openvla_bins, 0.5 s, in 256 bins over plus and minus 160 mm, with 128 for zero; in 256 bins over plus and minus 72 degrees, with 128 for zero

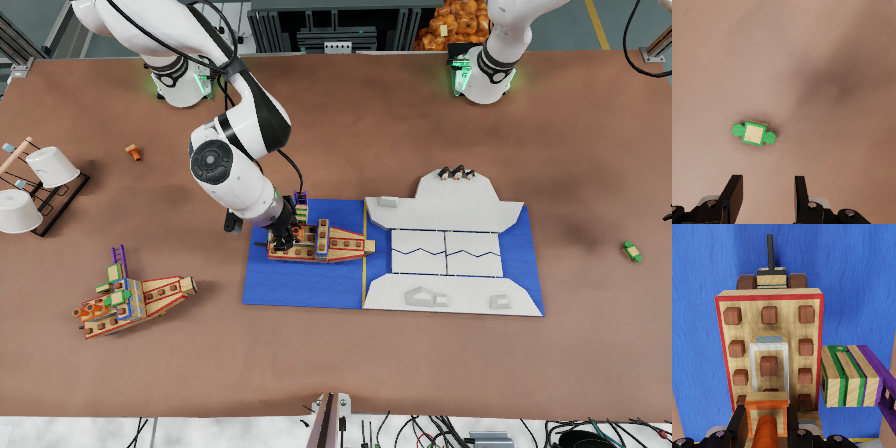R -101 24 804, 23 34 91, 6 -94 34, 31. L 837 0 794, 2 33 94, -57 -78 28, 40. Camera 936, -2 -33 -94

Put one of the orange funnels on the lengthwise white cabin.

128 131 139 128 128 128 1 128 128 128 128 128 128 117
